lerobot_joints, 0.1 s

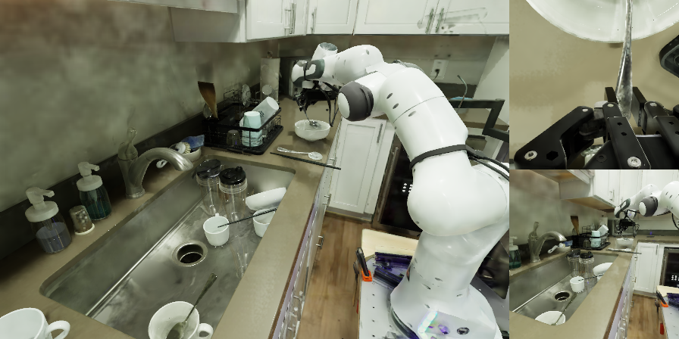R joints -47 52 -20 -55 24 136 -11, 478 -769 123, 30 -44 -85, 83 56 1, 19. Camera 232 539 479, 32 -82 -47, -93 -36 0
{"j1.pos": -47.3, "j2.pos": 51.7, "j3.pos": -20.4, "j4.pos": -55.0, "j5.pos": 23.6, "j6.pos": 136.3, "j7.pos": -10.8, "grip.pos": 22}

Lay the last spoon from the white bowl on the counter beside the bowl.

{"j1.pos": -46.7, "j2.pos": 48.6, "j3.pos": -21.1, "j4.pos": -56.9, "j5.pos": 22.9, "j6.pos": 133.7, "j7.pos": -10.7, "grip.pos": 0}
